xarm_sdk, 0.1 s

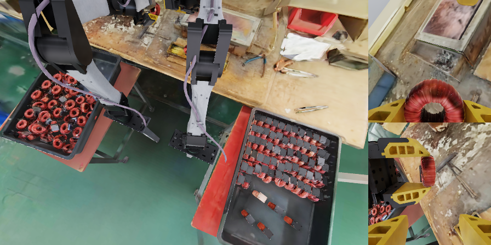R 431 115 223, 2 81 -59, 70 -43 -57, 46. L 435 207 181, 73 -51 -45, -68 -51 -52, 47. Camera -77 -168 654, 23 12 -96, 41 -91 -1
right.set_servo_cartesian([431.2, 114.5, 223.3, -136.2, -35.1, 29.4])
right.set_gripper_position(418)
left.set_servo_cartesian([435.5, 206.6, 181.4, -131.0, -46.4, -92.9])
left.set_gripper_position(425)

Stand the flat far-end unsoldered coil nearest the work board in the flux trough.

right.set_servo_cartesian([431.1, 113.7, 229.2, -136.1, -36.0, 29.6])
right.set_gripper_position(414)
left.set_servo_cartesian([435.5, 181.1, 190.8, -123.2, -44.3, -107.3])
left.set_gripper_position(15)
